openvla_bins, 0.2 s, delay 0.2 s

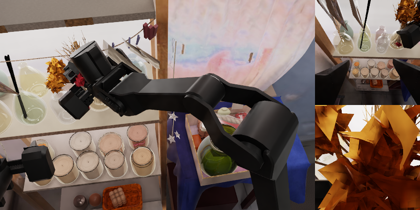R -173 -67 701, -47 -24 85, 69 -70 19, 49. L -294 90 553, -14 -40 90, 98 -16 8, 86. Camera 649, -2 -57 -82

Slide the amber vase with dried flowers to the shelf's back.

127 120 133 130 129 131 75 128 128 128 128 128 128 254
